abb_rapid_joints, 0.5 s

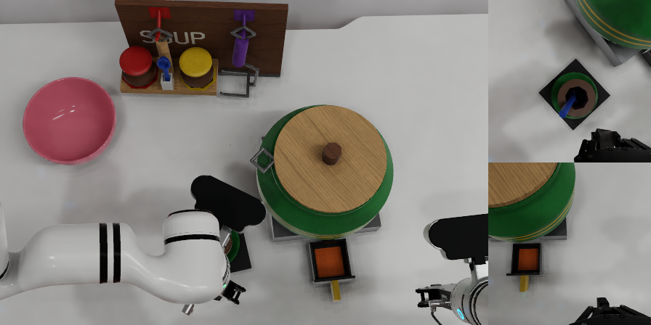R joints 8 72 -135 -129 -145 -75 238, 205 -268 101, 21 2 -98, 8 -100 0, 0. L joints -61 -107 151 90 123 75 -238, 227 47 62, 1 -4 -100, -50 -87 3, 26. Camera 99 11 1040, 31 -1 -95, -4 -100 0
T_ROB_R: MoveAbsJ [8.1,71.7,-134.7,-129.0,-144.6,-75.2,237.6], vmax, fine, tool0;
T_ROB_R: g_MoveTo 0.0;
T_ROB_L: MoveAbsJ [-60.5,-106.9,151.0,89.6,123.4,75.4,-238.2], vmax, fine, tool0;
T_ROB_L: g_MoveTo 25.6;

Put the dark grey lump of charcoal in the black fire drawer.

T_ROB_L: MoveAbsJ [-61.0,-114.6,149.9,87.8,131.3,72.5,-243.1], vmax, fine, tool0;
T_ROB_L: g_MoveTo 0.0;
